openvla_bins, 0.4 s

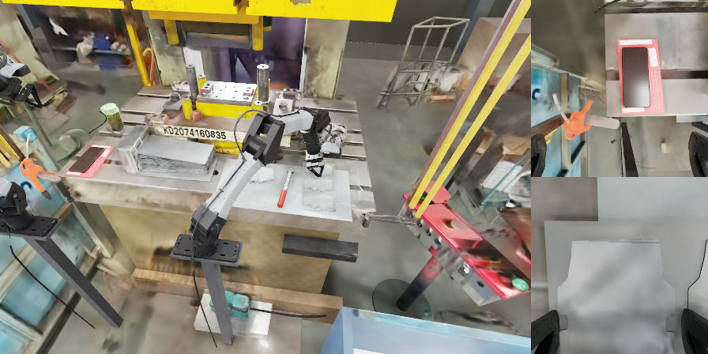R 217 -40 1137, 33 71 62, -14 68 -72, 84. L -797 -245 930, 6 36 93, 99 10 -11, 98. Camera 770, 1 -73 -69

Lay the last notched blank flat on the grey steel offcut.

114 109 65 127 128 128 255 128 128 128 128 128 128 255
